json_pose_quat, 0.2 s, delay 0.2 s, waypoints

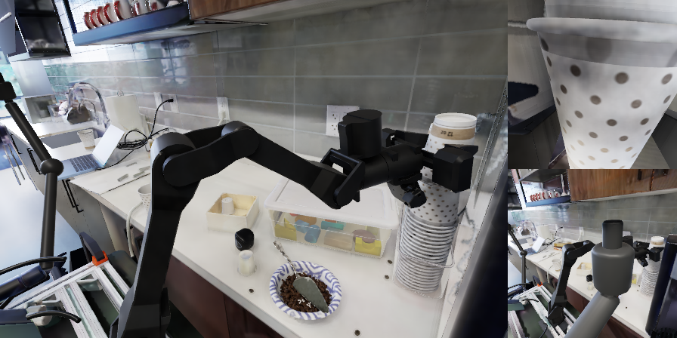R 507 -294 329, 79 -60 16, 61 79 -4, 70. Camera -52 -325 493, 68 62 -40, 66 -75 -6
{"arm": {"position": [0.507, -0.294, 0.329], "rotation": [0.717, 0.195, 0.618, -0.255], "gripper": 0.070}}

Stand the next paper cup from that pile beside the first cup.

{"arm": {"position": [0.507, -0.293, 0.376], "rotation": [0.721, 0.195, 0.615, -0.253], "gripper": 0.069}}
